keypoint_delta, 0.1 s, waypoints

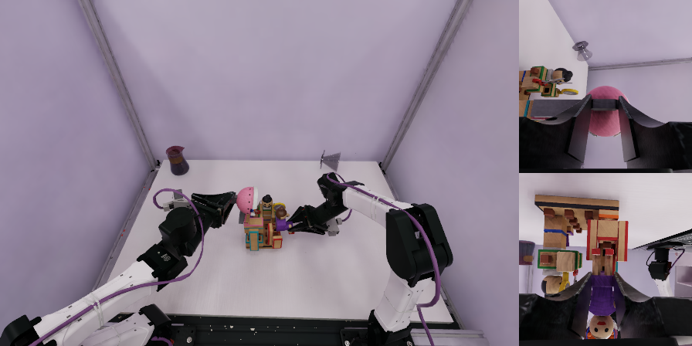R 108 707 439, -62 79 -3, 8 3 -100, 27. L -91 544 434, 32 5 95, 16 -99 0, 33. Camera 825, 0 71 70, 100 1 0

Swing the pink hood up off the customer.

R494507495505503473501501527 L502498499494535500504469500
